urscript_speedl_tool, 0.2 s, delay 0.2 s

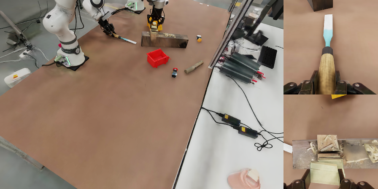R 146 685 1213, -4 100 9, 100 4 3, 50. L -204 845 1315, 68 68 -28, -38 -1 -93, 32. Camera 870, 5 80 60, 100 -6 0

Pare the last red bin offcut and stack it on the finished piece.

speedl(in_tool([-0.002, 0.015, 0.022, 0.01, 0.00, -0.21]), a=5) # right
rq_move(227) # right
speedl(in_tool([-0.001, -0.001, -0.001, 0.00, 0.00, 0.00]), a=5) # left
rq_move(254) # left
